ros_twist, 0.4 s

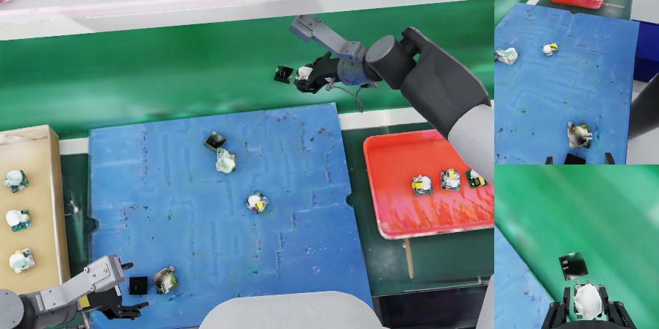R 601 -129 67, 36 42 -83, 76 -65 0, 36. L 204 243 88, 19 -61 -77, -95 -30 0, 69. Camera 93 47 1085, 31 -3 -95, -10 -99 0

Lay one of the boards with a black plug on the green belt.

right_twist: {linear: {x: 0.012, y: 0.000, z: -0.020}, angular: {x: 0.00, y: 0.00, z: -0.03}}
right_gripper: {position: 0.000}
left_twist: {linear: {x: -0.004, y: -0.007, z: -0.023}, angular: {x: -0.02, y: -0.01, z: 0.00}}
left_gripper: {position: 0.070}
